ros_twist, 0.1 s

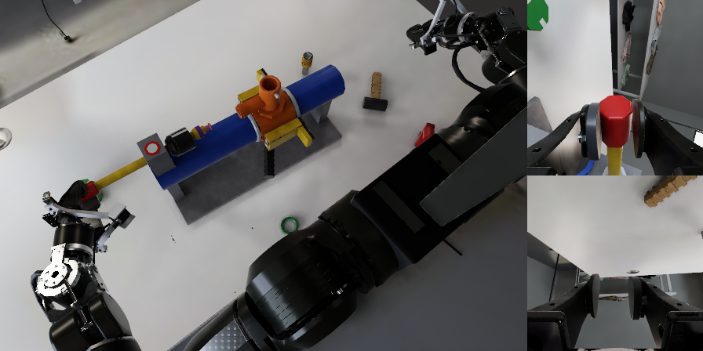R 313 -470 156, 76 -11 -64, 15 99 1, 35. L 363 344 217, 87 -35 -36, 38 0 93, 26. Camera -6 206 852, 30 -21 -93, -58 -82 0

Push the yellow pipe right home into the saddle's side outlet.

right_twist: {linear: {x: 0.000, y: 0.000, z: 0.000}, angular: {x: 0.00, y: 0.00, z: 0.00}}
right_gripper: {position: 0.035}
left_twist: {linear: {x: -0.002, y: -0.019, z: -0.011}, angular: {x: -0.01, y: 0.08, z: -0.01}}
left_gripper: {position: 0.012}
